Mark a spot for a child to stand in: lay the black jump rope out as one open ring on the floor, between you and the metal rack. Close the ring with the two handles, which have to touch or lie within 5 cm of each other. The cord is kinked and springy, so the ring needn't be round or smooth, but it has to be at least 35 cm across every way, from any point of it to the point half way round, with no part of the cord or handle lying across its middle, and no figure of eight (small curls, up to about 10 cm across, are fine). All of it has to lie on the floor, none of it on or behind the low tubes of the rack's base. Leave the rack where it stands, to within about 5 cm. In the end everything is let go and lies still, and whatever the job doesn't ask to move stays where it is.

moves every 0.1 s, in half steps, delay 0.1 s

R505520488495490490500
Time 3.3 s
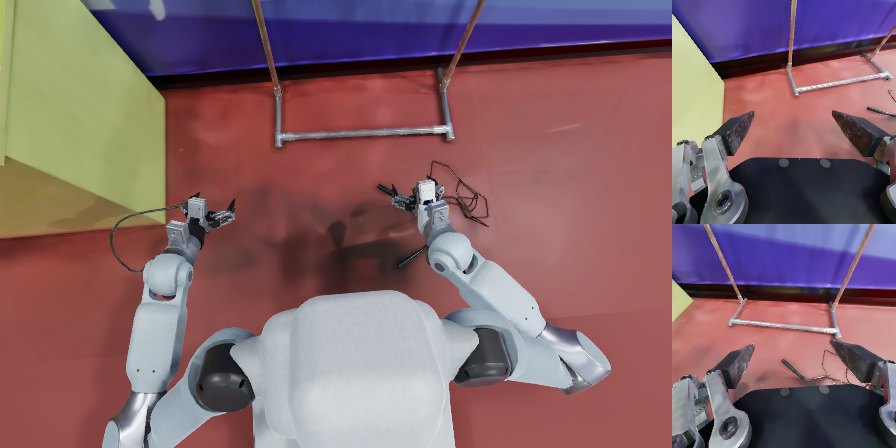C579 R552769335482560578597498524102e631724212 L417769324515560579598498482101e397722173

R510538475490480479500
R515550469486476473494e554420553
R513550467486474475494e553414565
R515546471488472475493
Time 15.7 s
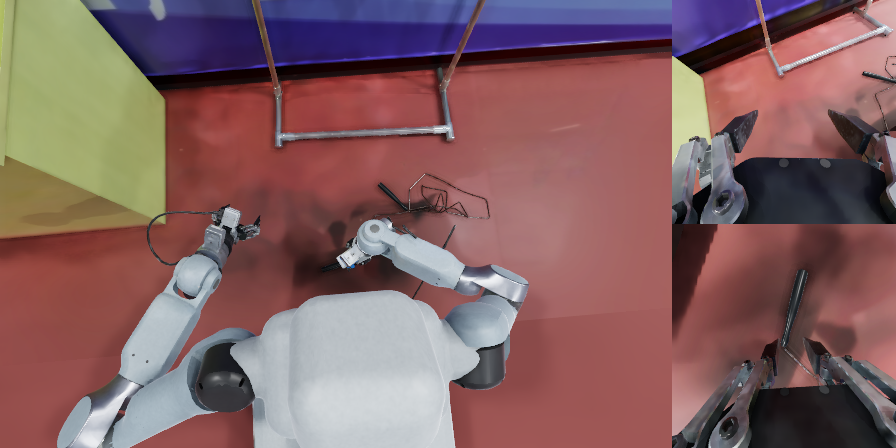C579 R515842285485599493439497579035e605748250 L434783315518571569594508467093e383709183

R526498528502472496500 L557542473489514509500e471488560
R526498528502478496500e512474547 L550532478492514505500e469480559
R526500528502476496505e512470551 L548534478491516507494
R531500537503468494505 L552540474491514507494
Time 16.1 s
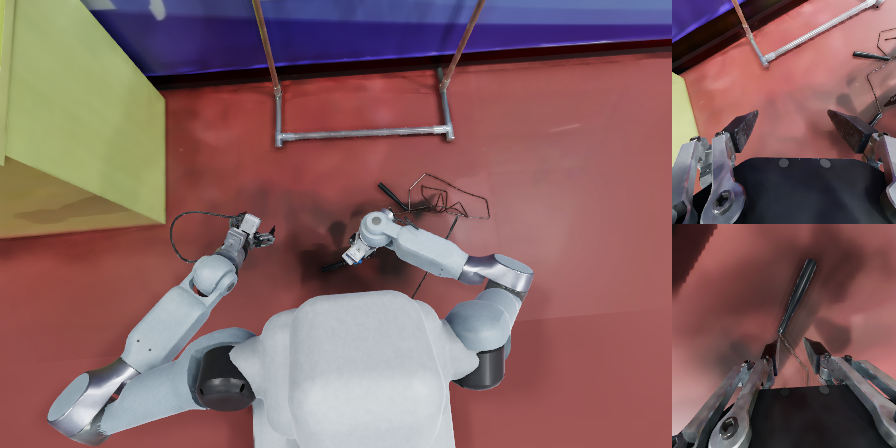C579 R518841289487599491426496567036e606745256 L444791310520576562590511458092e378708192

R523500530502478496500 L542532482493510505495e495512538
R525500532500478496500 L542532480493512505495e492510545
R529500535500470496500e502472546 L546538478491516507500
R525500534500478496500e502472544 L538530481492510503500
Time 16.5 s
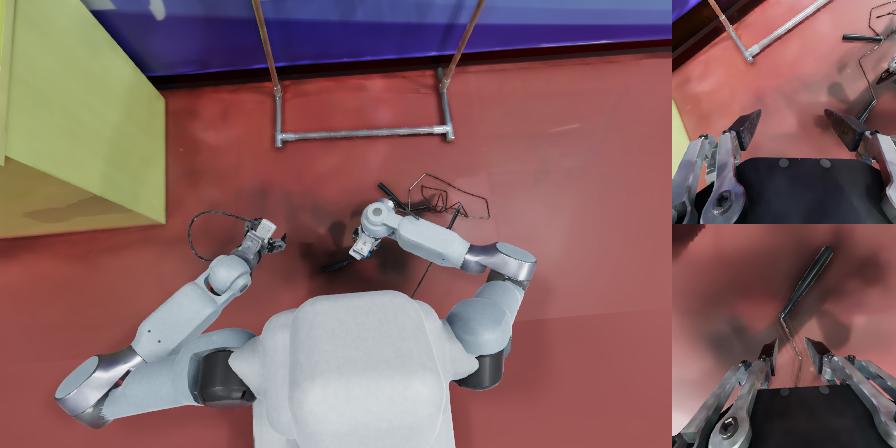C579 R523841294491599490414497551040e607741263 L453798306521580556585513449086e377711200

R527500536500476496500 L538530483494510503500e498514542
R531502539500468496500 L544538478493514507500e487500575
R523500532500480496500 L534528481493512505500
R523500534498480496506e495474540 L534528483494512503494
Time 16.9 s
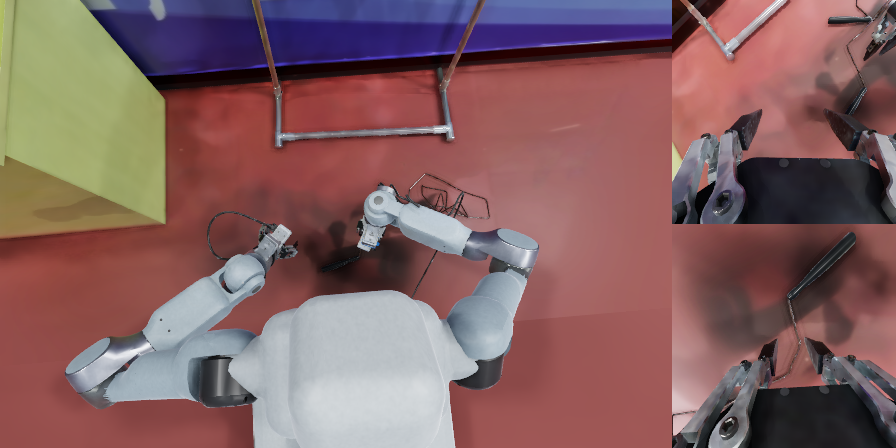C579 R528840302495599488405499532040e607736271 L462805301522584549580513442083e377716208

R527500538498468496506e492468547 L542538480492516505494
R525500536500478496500 L532528483494510503500e496496568
R523500534498480496500 L531526487495512506500
R525502536496468496500 L540536479493516507500
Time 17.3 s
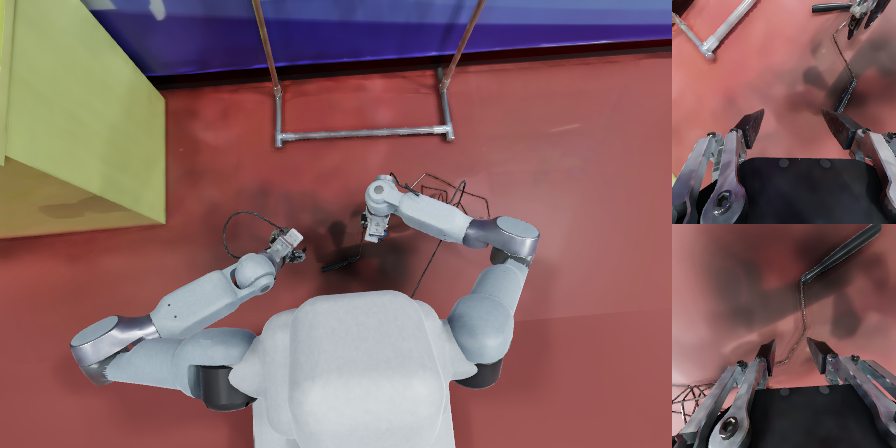C579 R532840309499599488401501517045e606732278 L469811297524587543575512435078e377716220

R533500553498464496500 L552542474490518505494
R535500555496466496500e481458553 L548542476492518505494
R535502553496466496506e479450558 L546542478493518505493
R539500558497464494506 L548544474492516505500
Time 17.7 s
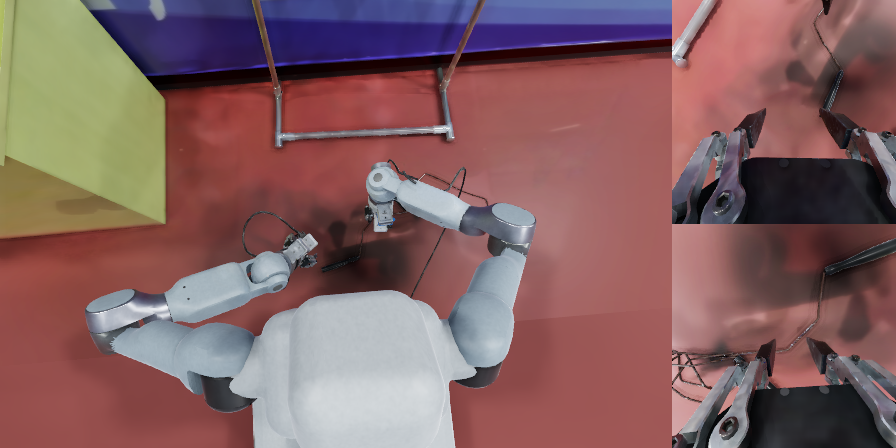C579 R537840317505599484401503488046e602725287 L480819292526590534565510425073e380719236

R539500556495464493507 L546542476492516505495
R537500555494464495500e408336630 L546542478492518503500
R558496567497460492500e364318629 L542542480492518503495
R575494579497458488500e337344598 L542542478492516503500e540510566
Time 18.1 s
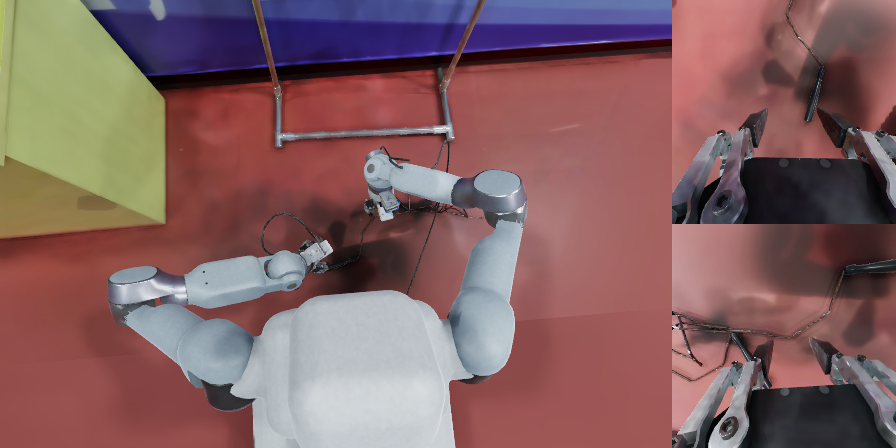C579 R538841324507598480407500464053e591708303 L491827286527593525555506417067e387722250

R570490568499472488500e381400556 L523526488496510504500
R568488570501474488500e401440527 L519522492498510502500
R548494552499476494500 L523524488496510502500
R535496541497478494500 L529526485496510502500e535498553
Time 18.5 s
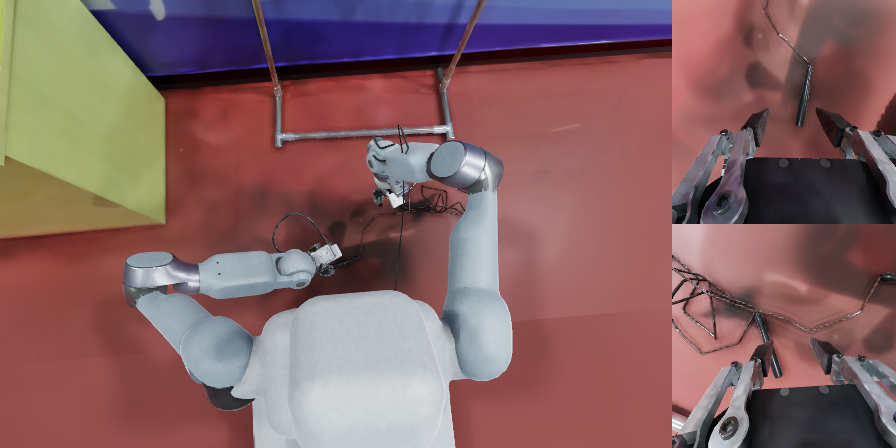C579 R547840334515597480416501445053e569690314 L497833283528594519548504412065e393724259

R525496530498488496500 L517516493498506502500e527484555
R522498528500488496507 L508512499500506502495
R518498524498488498507 L508514497498506502495
R512500521498490498505 L513514493498506500500e525488538
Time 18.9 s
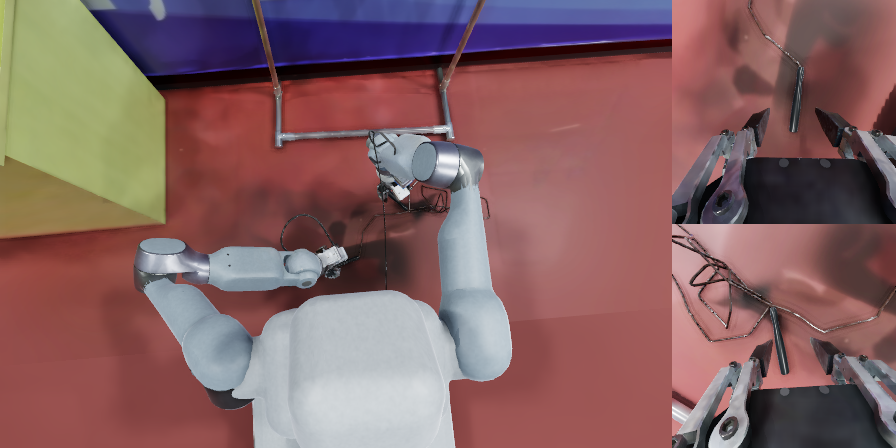C579 R551840338519596479423501436057e559689315 L501836281528595516544502410062e398723267

R514500519500492498500 L510510497e526482544
R515500517498492498500 L506510499500504502500
R511500517498492500500 L508510497498506502500
R510498519500490500500e494506499 L508510497
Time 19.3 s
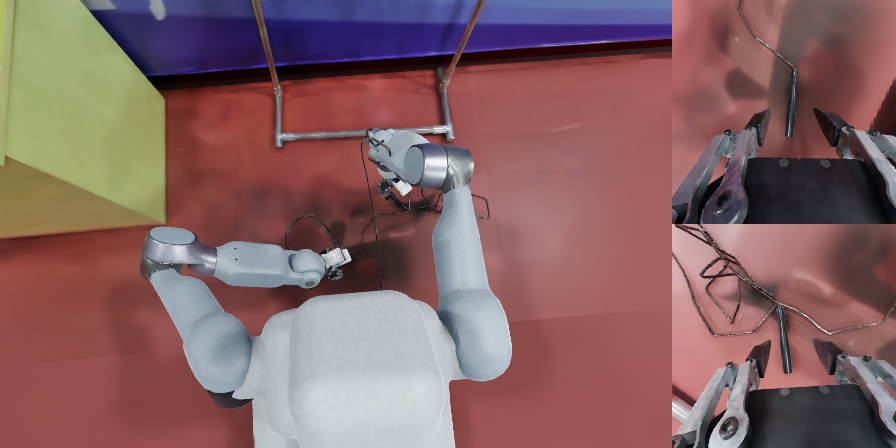C579 R553840341521595478427500432060e555690315 L503838279529595514541501409060e402721273

R509498515500494500500 L506508497e527480540
R503500508 L502506496e523478538
R503500506 L498502504
R504500504 L496502504
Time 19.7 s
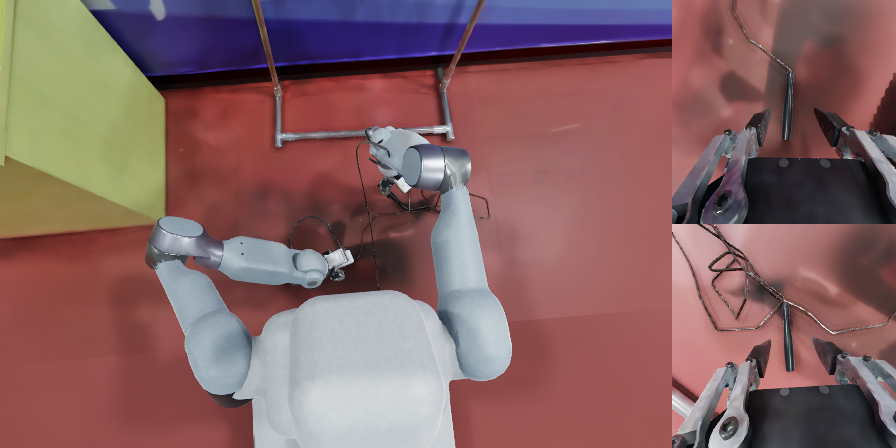C579 R553840343521595479430500429060e554690315 L505839279529595513540500408060e406719278

R504500504
hold
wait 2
R509504493509498509495 L510506505493504513494
R517510485520498520495 L519510510488506527494
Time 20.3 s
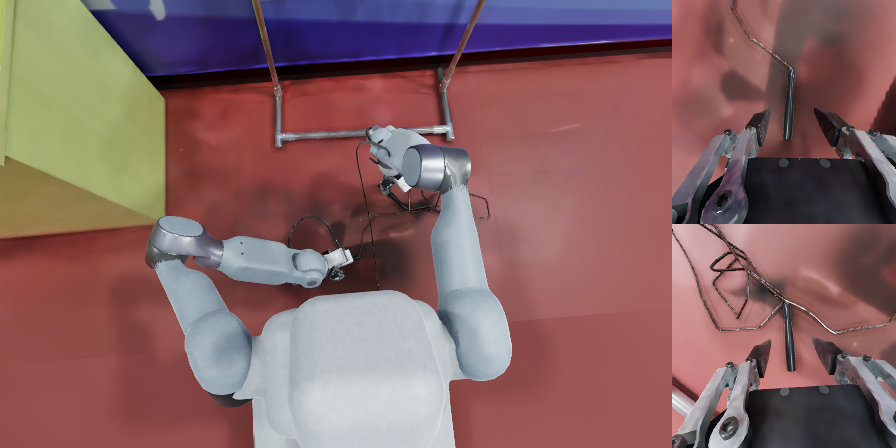C579 R554840344520596481430500429059e556690315 L504840278526596511540500408059e409719280

R523516470520498524490 L536514525491508529490e620490579
R517524463518498524492 L532524525491506529492e652458598
R509536469513498517486e577514491 L514540527496506524486
R506542476507500511489e561536487 L500546528499504516489
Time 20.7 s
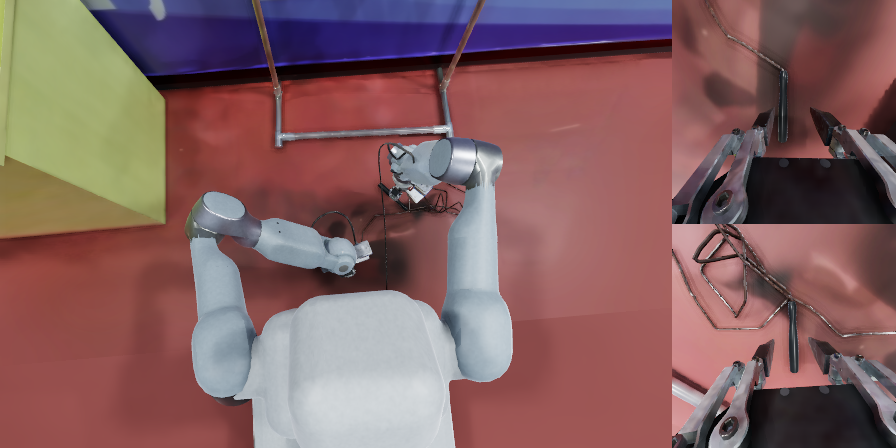C579 R559844341506600496432502427048e568684315 L511844279508600502536499407048e430717293

R491542487505502510493 L493546507497502512493e559500513
R495532493505500507500 L502534504497502508500e555492515
R500524502 L497528506
R498522502e515526491 L495524508
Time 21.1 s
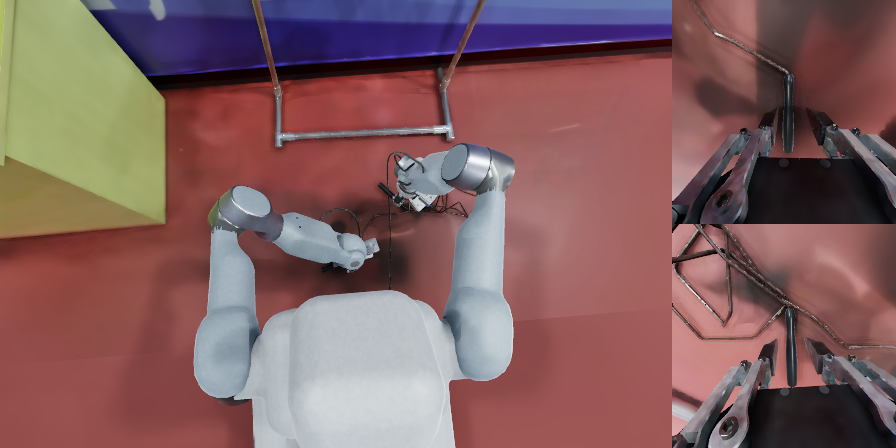C579 R559852338501600500432501427040e576690313 L511852281501600499534499406039e442717296

R496518504e517526491 L496520500
R494516501 L500516496e522494506
R496514504 L500516498e523490508
R498514504 L498514504
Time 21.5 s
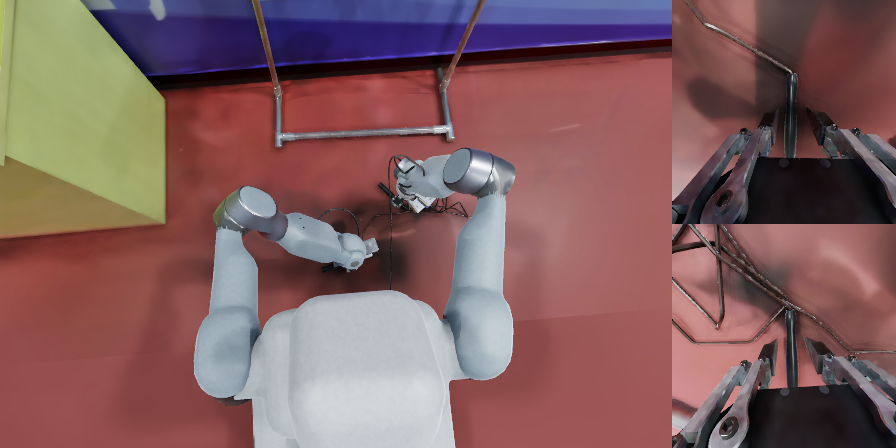C579 R559855338501600500432501427040e577695312 L511856281501600499534499406039e445717296

R496514502 L496516504
R494508501500500502460e510514495 L498510500500500500460
R494502501500500502460e510508495 L500504496500500500460
R496500504500502502472 L500500498500500500472
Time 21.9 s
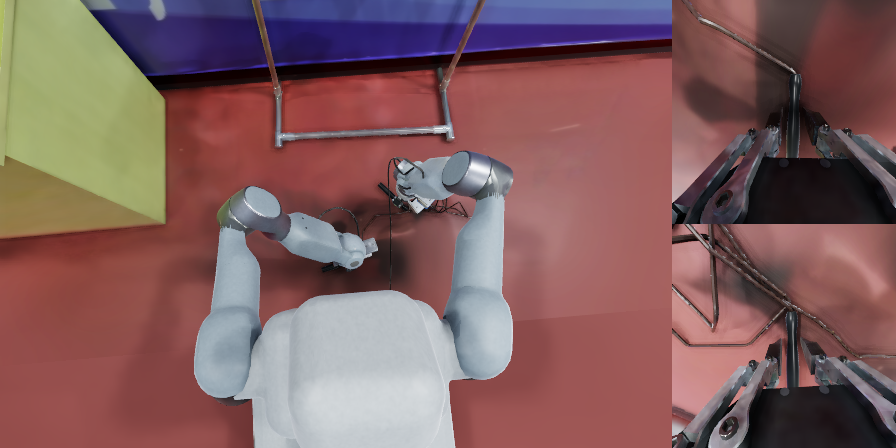C579 R559857338501600500432501427021e578697311 L511858282500600500534500406021e447717297

R496500502500500500487 L500500498500500500487
R496500502500500500487 L502500496500500500487
R496500502500500500487 L502500498500500500487
L500500498
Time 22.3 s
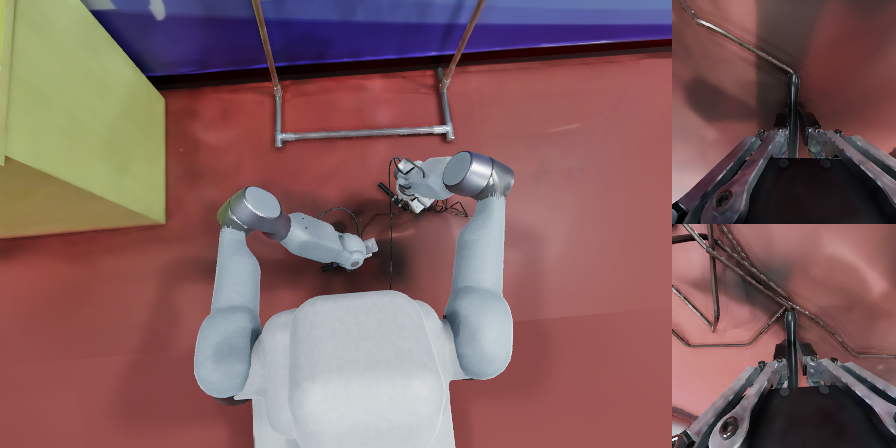C579 R559857338501600500432500427014e578697311 L510858282500600500534500406014e447717296

hold
hold
hold
hold
hold
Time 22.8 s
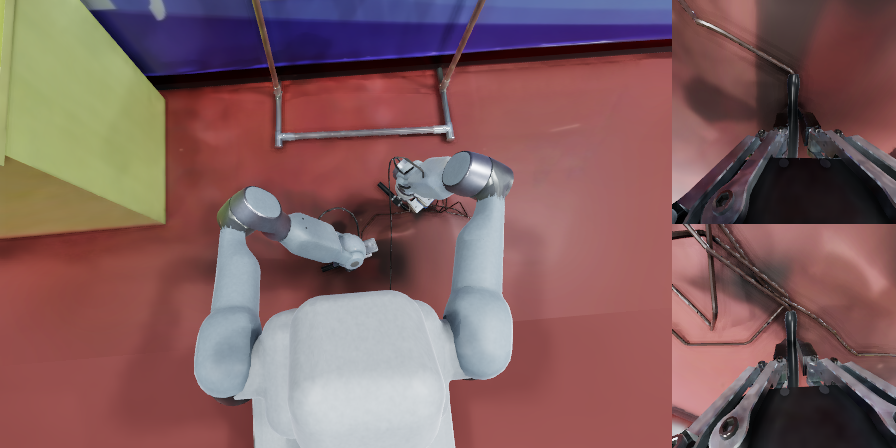C579 R559857339501600500432500427014e578697311 L511858282500600500534500406014e447718296

hold
hold
hold
hold
R510474501508514501490 L474486504506496499490
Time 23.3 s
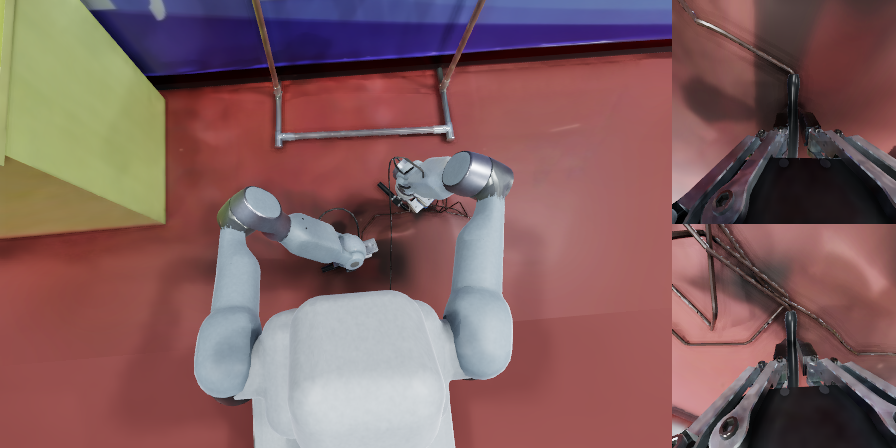C579 R559857339501600500432500427014e579697311 L511858282500600500534500406014e446717296

R518450502514526503490 L447472505514490499490
R514454497510520503490 L450474500512492501490
R508458495510520505490 L455474492510494499490
R512452497512526505490 L444470499512492499490
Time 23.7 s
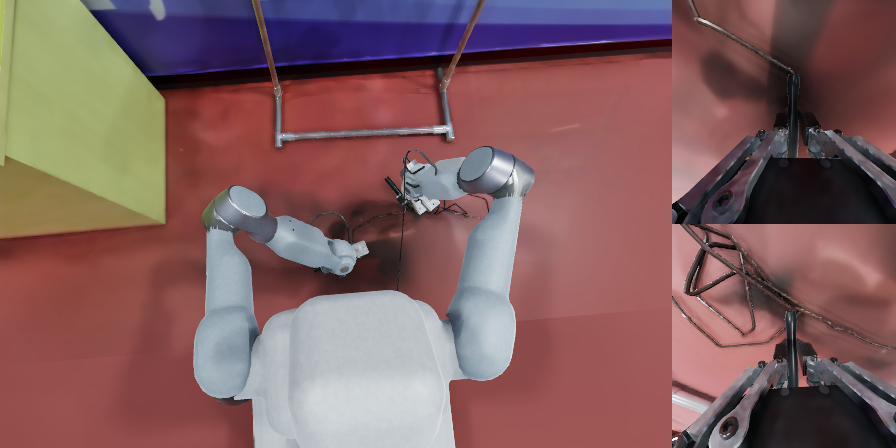C579 R562850340500600508422505438014e586690310 L503853283500600508539507408014e438715296

R518460496508522503490 L444476499508494501490
R512462497508522505490 L450476498508496501490
R518460500511526507490 L440474501512494501490
R520468498508522505490 L446480497508494501490
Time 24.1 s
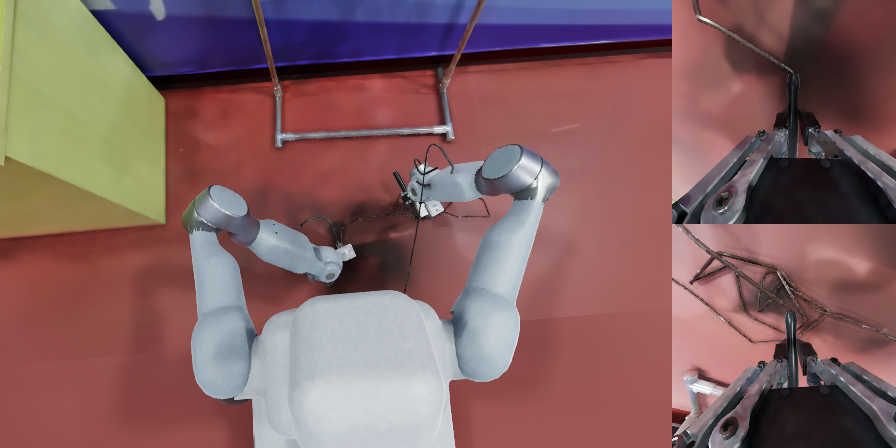C579 R566843340500599515413507451014e594684308 L493849284500599515543513411014e430712295

R519470494507522507490 L446482495508494501490
R522464498511528509490 L440478503512494499490e459476492
R522472496506522505490 L448484497506494501490e472478498
R519472494506522505490 L448484497506494503490
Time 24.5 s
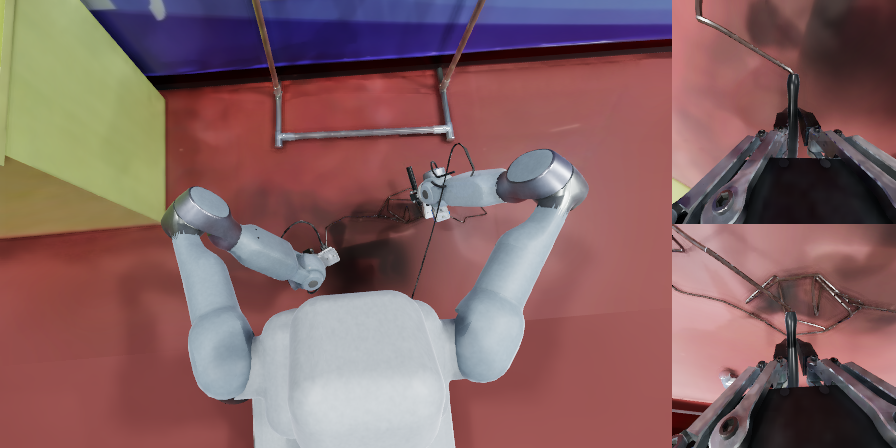C579 R573836340499597523405506471014e606680303 L480844284499597522548520415014e419708293

R522466498509530509490e556488461 L440478503512494501490
R523476494507522507490e547492466 L448486495508496501490
R519476494507522507490 L450486494506494501490
R524468496509528509490 L440482503510492501490
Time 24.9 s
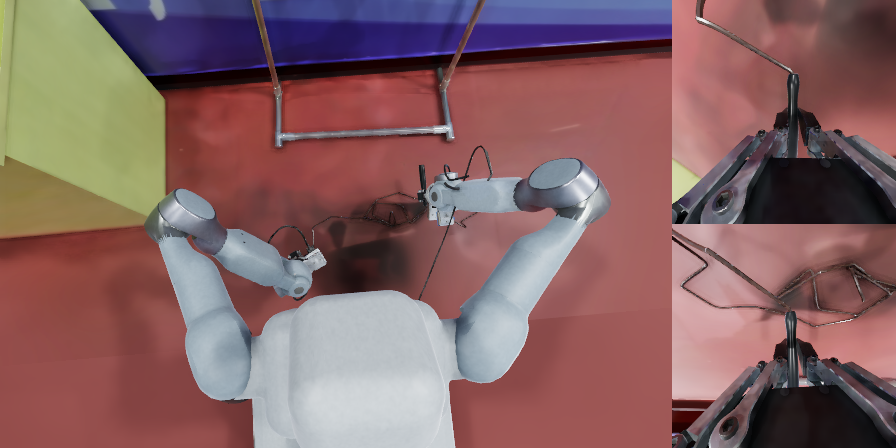C579 R578831340500596528401503488014e614678297 L470841284498596528551525418014e412705290

R525476494505520507490 L448488499506494503490
R523478492505520508490 L450488496506496501490e454490470
R529472494509530511490 L440482503510494501490e441484461
R527478492505522507490 L446488495504494502490
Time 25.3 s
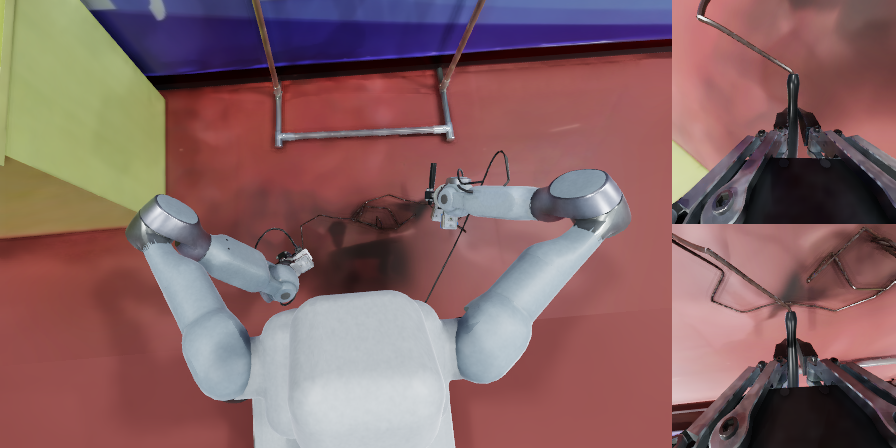C579 R582826339499594533400498503014e621676291 L462838285498594533554529421014e405703287

R521478492505520508490 L454488496504496500490
R531472495509528511490 L440482503510494501490
R529480492505522508490 L442488497506494503490
R525480492505520508490 L446488495504496500490e457480462
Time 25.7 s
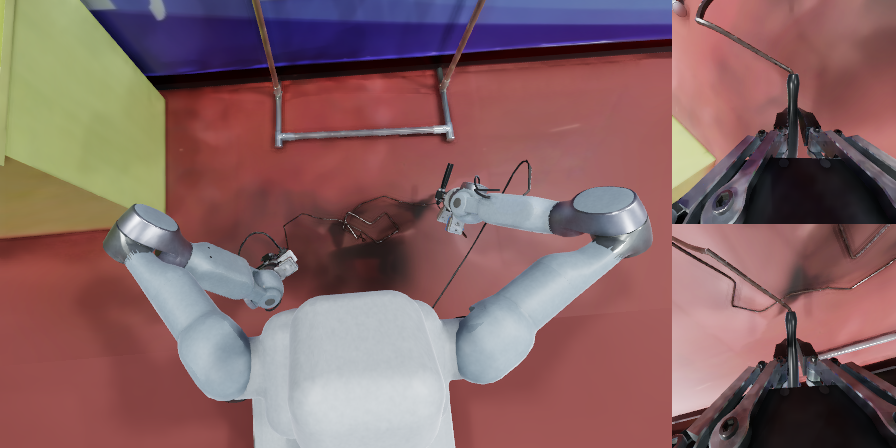C579 R591821338501592538403491524014e630674281 L449835284495592538557534425014e395698280

R533474495507526511490 L438482501508496501490e448476451
R531480493505522508490 L438488495506494503490
R529480494507520509490 L444488495504494500490
R535476493507524511490 L436484500506496501490
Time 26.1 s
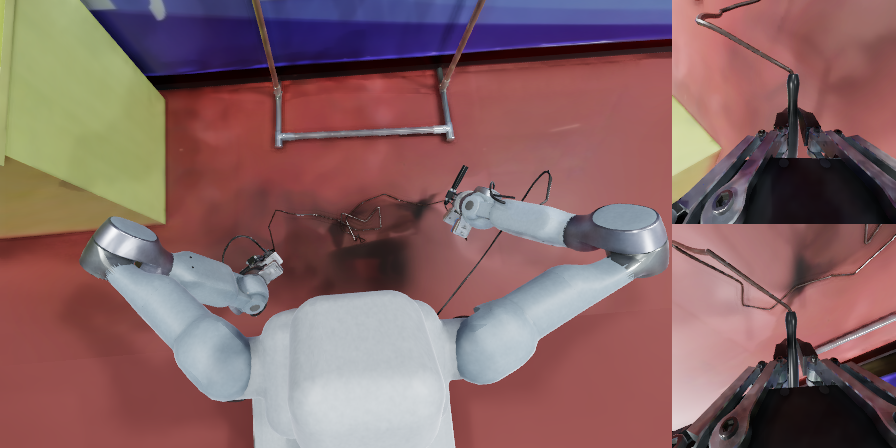C579 R597817337502591542409484538014e636674272 L438832284494591542559537429014e387694272

R537480491505524510490 L434484498506496503490
R535480495505522510490e528506438 L436484494504496502490
R539480493507522511490 L432484496504496502490e461468442
R543482490505524508490 L426484496504494502490e460468434
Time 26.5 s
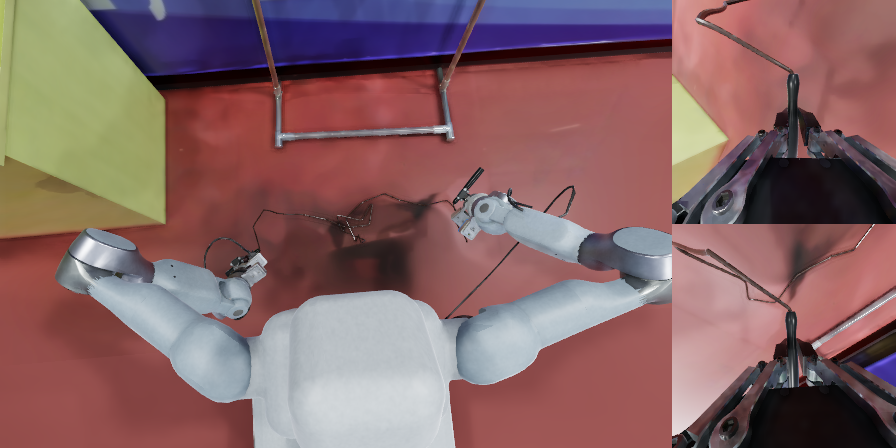C579 R605814335503589545417477551014e641674261 L427830284492589545561540431014e381688266

R541484488503522508490 L424484495504496504490
R543482494503520508490 L424482499
R545484492503520508490 L422484497502496504490
R549486492503518506490 L420484497501496506490e473464423
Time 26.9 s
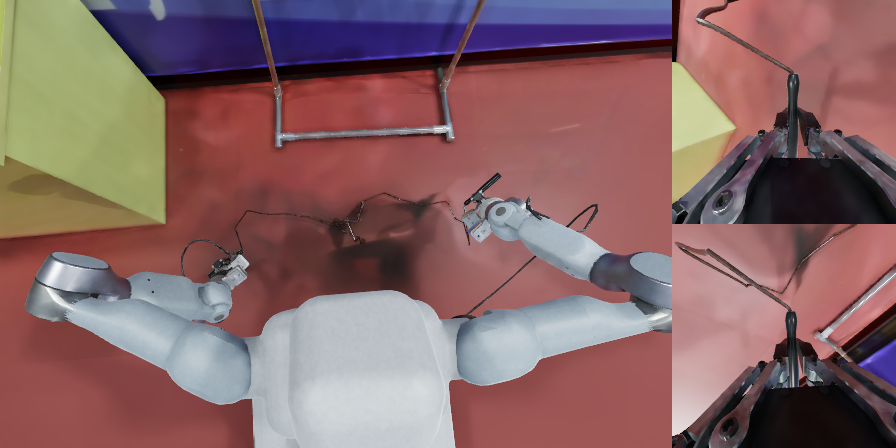C579 R615811332505588546429470564014e645675248 L412826282490588546561542433014e374680252

R551486490503518506490 L422482495e473466415
R553488491501518506490 L420482493499498506490
R555488489502516504490 L420482493499498508490
R557486487502516502490 L420484491499500508490e491472437
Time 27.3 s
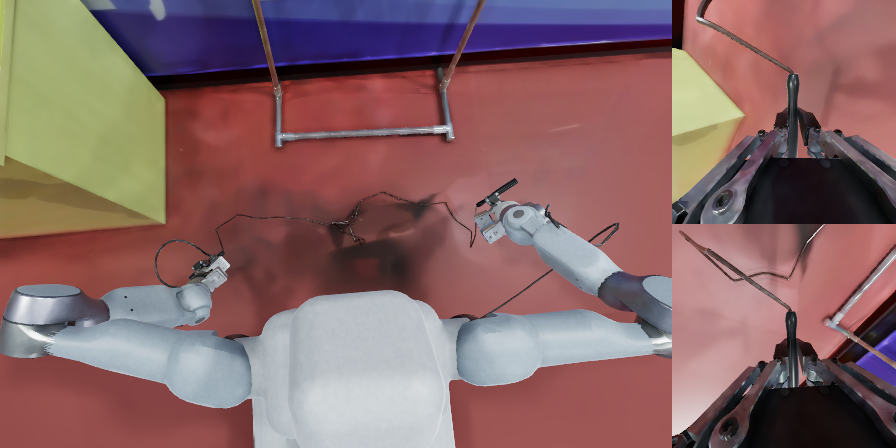C579 R626809330507588547439467572014e647677237 L397823280487588546561543433014e369673239

R558488483502518502490 L421484489499500508490e499464484
R558488485502516502490 L419484487499498510490
R560490483502516502490 L423488487499498516490
R539494489502510500490 L455500486497502512490e520492566
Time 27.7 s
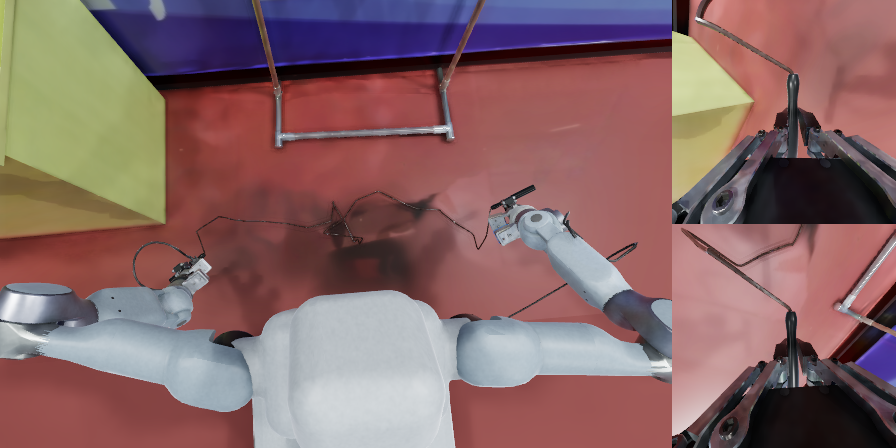C579 R637807326511588546448465578014e647678227 L382819279482587546559547434014e370666240

R514496497e500494498 L485504487e510500529
R500498502e501492508 L494500499
R498500502 L494498501
L494498501
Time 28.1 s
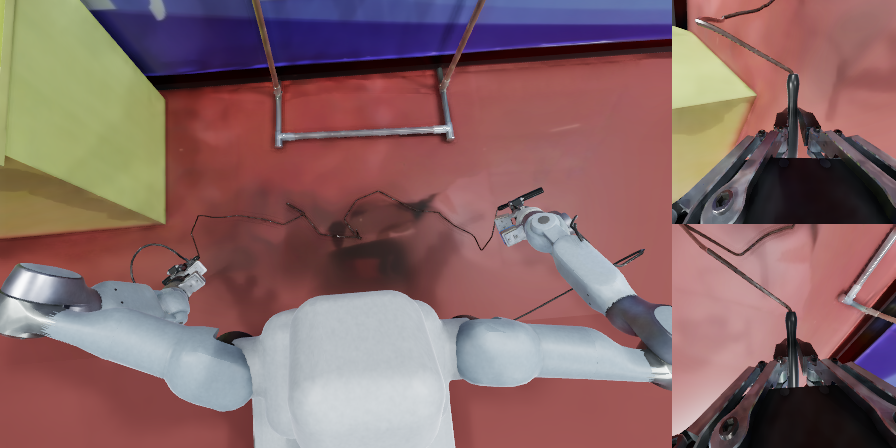C579 R641806325513588547451465580014e647678225 L379820277479587545557548433014e372665247

L496498502
hold
hold
hold
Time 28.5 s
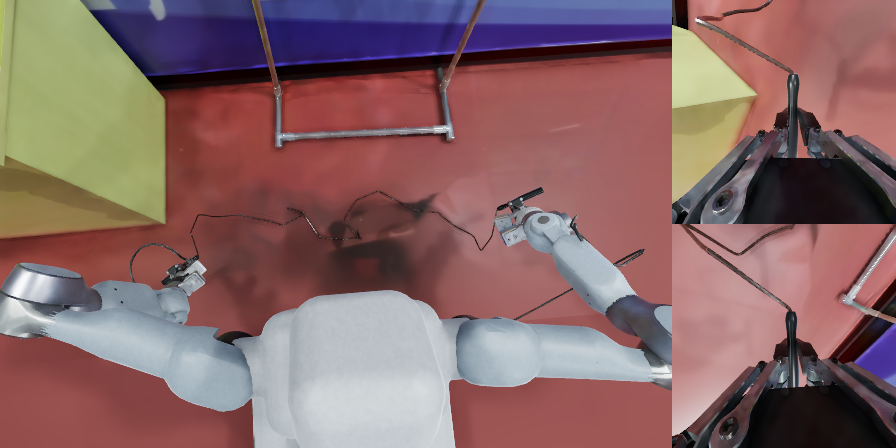C579 R641806325512588547451465580014e647678225 L379820277479587545557548433014e373665247

hold
hold
hold
hold
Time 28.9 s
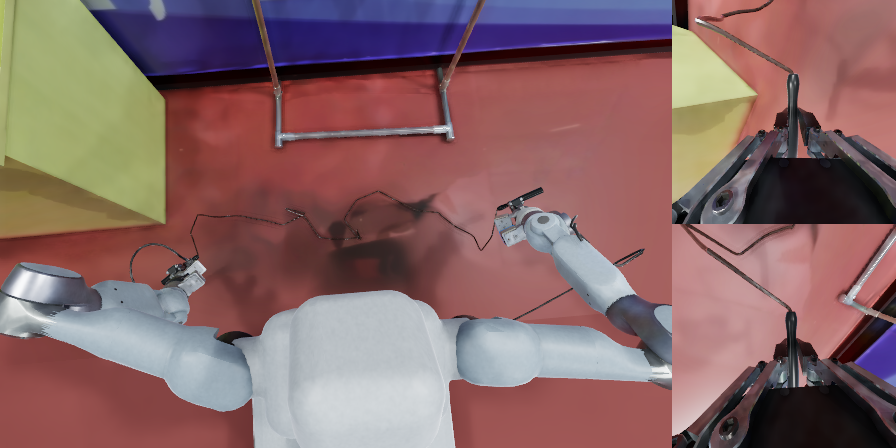C579 R641806325513588547451465580014e647678225 L379820277479587545557548433014e373665248

hold
R523498492498504498490 L488498497486498505490
R546496482494508495490 L476498496469496507490
R564496476495512493490 L477492510467498507490
R566496480495512493490 L471490511467500509490
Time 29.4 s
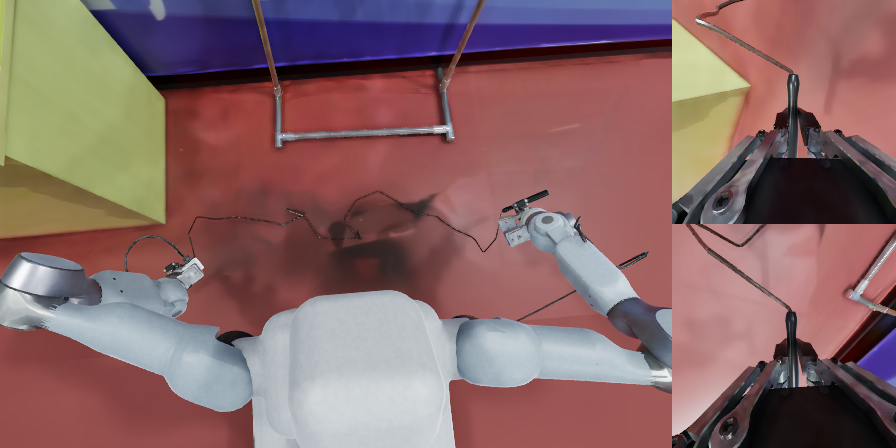C579 R646806322516588544453468582014e647678223 L375820275475592530557540428014e375661252

R566496478495512493490 L461492507465500511490e519478530
R570494476495512493490 L455490506465498511490e516488523
R573494472495514493490 L451490510471498510490
R575494474495514493490e500492496 L447490511473500510490
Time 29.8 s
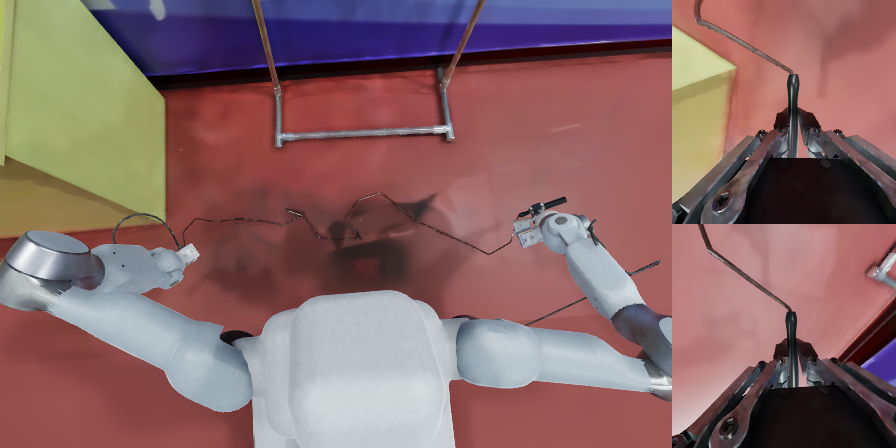C579 R657805318522589539458472586014e647679220 L368819274468595507556525421014e379657259

R554496483496510496490e500490502 L458494502479500508490
R556498479495510493490 L456494502483502509490
R562498475495512492490 L448492493481502508490e509510517
R569496474495512492490 L440490497481502510490e507512515
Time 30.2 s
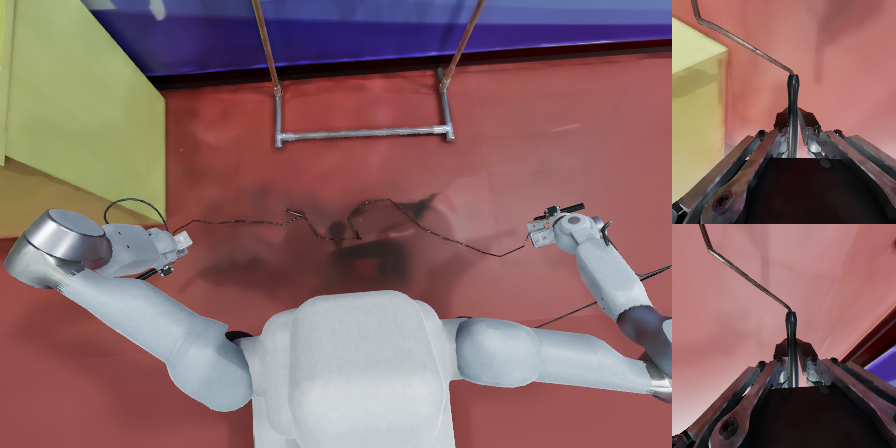C579 R671804313530589534465478591014e647677219 L358816274462592490554513417014e385656268

R571496472495512493490 L440492497487502509490
R575496470497514492490 L436492496489506509490
R573496470497514492490 L437490490489504509490
R567498470495512492490 L433490486491504509490e491510491
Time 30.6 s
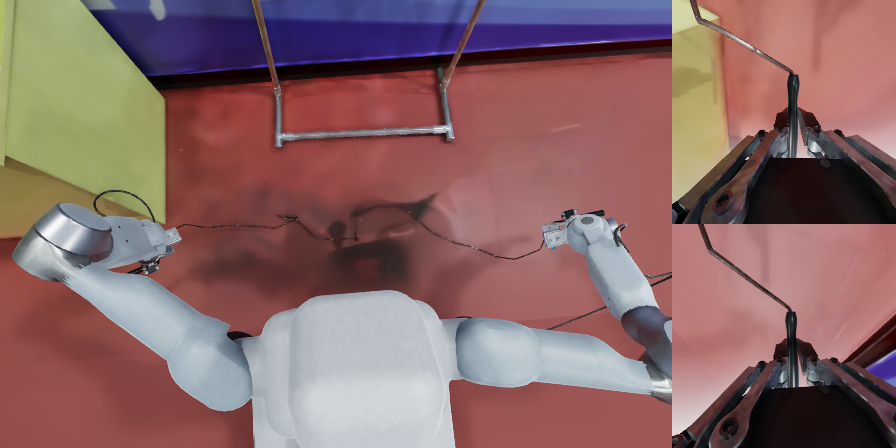C579 R683803310537588529470481594014e647677219 L347815273457588483551509415014e386658271

R567498470495512492490e501490514 L429490484491506507490e484510480
R565498472497512494490e501490516 L433490480491504507490
R563496473497510492490 L433488482493504507490
R563496473497512492490 L432490478492504505490e482512476
